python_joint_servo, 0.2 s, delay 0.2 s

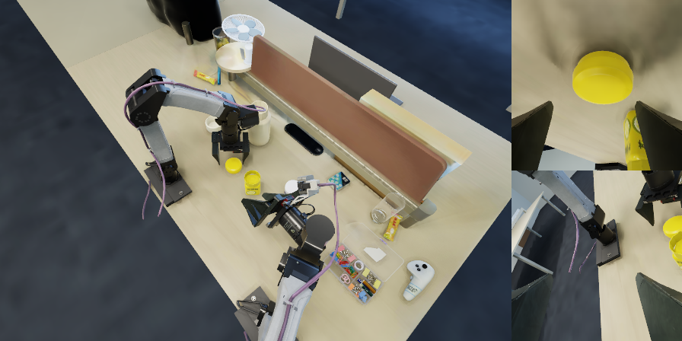R joints 27 54 30 25 -63 40, 145 -55 266, 0 100 0, 76 0 -65, 86. L joints -16 93 57 -58 0 -73, 221 210 52, -6 2 -100, 83 -55 -6, 87. Camera -23 -273 877, 30 41 -86, 79 -61 -1
right.servo_j([0.472, 0.946, 0.518, 0.430, -1.105, 0.701])
right.gripper.move(0.086)
left.servo_j([-0.285, 1.621, 0.990, -1.005, 0.006, -1.266])
left.gripper.move(0.087)

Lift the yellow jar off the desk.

right.servo_j([0.466, 0.944, 0.499, 0.422, -1.111, 0.693])
right.gripper.move(0.087)
left.servo_j([-0.475, 1.552, 1.240, -1.189, -0.031, -1.420])
